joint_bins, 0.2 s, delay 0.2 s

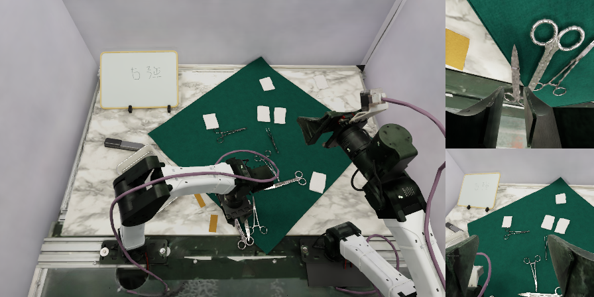R joints 19 38 56 -21 -5 16, 248 -193 363, 91 40 -6, 37 -88 -28, 88. L joints -69 105 72 -58 0 -89, 87 -9 43, -1 1 -100, 36 -93 -2, 27. Camera -172 45 946, 49 -1 -87, -1 -100 1

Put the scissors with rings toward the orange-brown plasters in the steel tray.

128 128 128 128 128 128 255 128 130 124 134 128 128 81
